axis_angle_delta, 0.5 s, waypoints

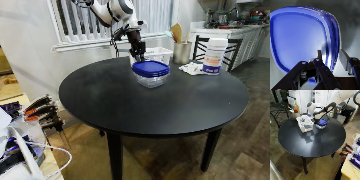R 675 -28 110, -8 -45 -89, 12 88 -45, 38. Camera 137 -560 314, 60 65 -46, 73 -69 -2

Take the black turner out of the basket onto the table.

position: 2.2 4.1 7.0; rotation: 0.71 -0.68 -0.18 3.9; gripper: 3.8
